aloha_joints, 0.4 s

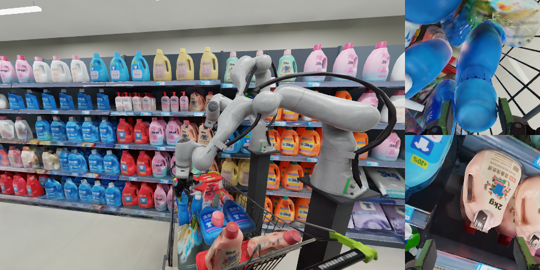R joints 19 0 -10 -143 -52 100 -57, 360 -417 1197, -26 -82 -52, 93 -7 -36, 86. L joints -36 70 16 -74 -27 143 -131, 661 -3 861, 2 -3 -100, 84 55 0, 54. Camera 734 706 1394, -24 -94 -23, -97 25 0
[-0.625, 1.219, 0.284, -1.290, -0.476, 2.488, -2.287, 0.61, 0.334, -0.003, -0.171, -2.502, -0.899, 1.745, -0.993, 0.98]

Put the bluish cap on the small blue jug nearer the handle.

[-0.622, 1.242, 0.283, -1.269, -0.477, 2.489, -2.290, 0.15, 0.333, 0.002, -0.171, -2.498, -0.898, 1.745, -0.995, 0.99]
